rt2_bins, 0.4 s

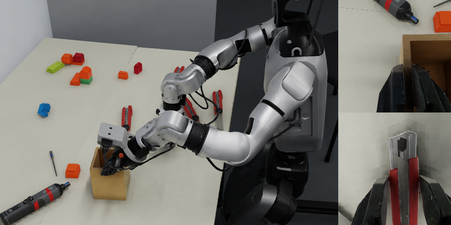R 291 34 14, -3 0 -100, 100 -1 -3, 26. L 400 287 93, 72 11 -69, 15 -99 0, 7. Camera 87 1010 819, 17 -79 -59, -98 -21 0

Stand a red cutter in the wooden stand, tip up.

0 132 126 153 156 127 127 232 128 128 138 129 127 126 255
